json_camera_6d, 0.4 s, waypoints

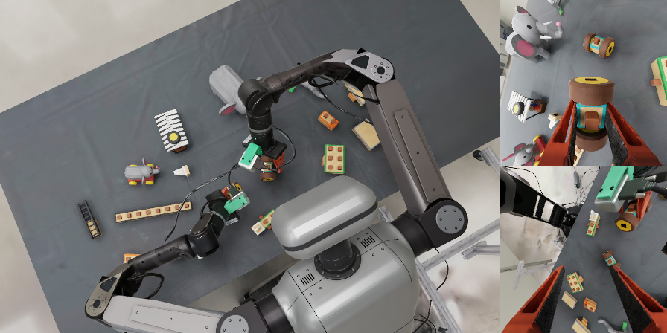R 52 -11 1035, 16 67 73, -79 -36 50, 65. L -64 87 1165, 24 -43 87, 55 80 24, 31. Camera 1281, 0 -21 -98
{"right": {"position": [0.052, -0.011, 1.035], "rotation": [-0.594, 0.656, -0.465, -0.787, -0.356, 0.503], "gripper": 0.065}, "left": {"position": [-0.064, 0.087, 1.165], "rotation": [0.803, -0.416, -0.427, 0.545, 0.802, 0.244], "gripper": 0.031}}

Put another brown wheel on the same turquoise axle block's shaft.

{"right": {"position": [0.052, -0.011, 1.035], "rotation": [-0.595, 0.656, -0.465, -0.787, -0.358, 0.503], "gripper": 0.066}, "left": {"position": [-0.092, 0.100, 1.184], "rotation": [0.552, -0.778, -0.302, 0.825, 0.561, 0.063], "gripper": 0.019}}
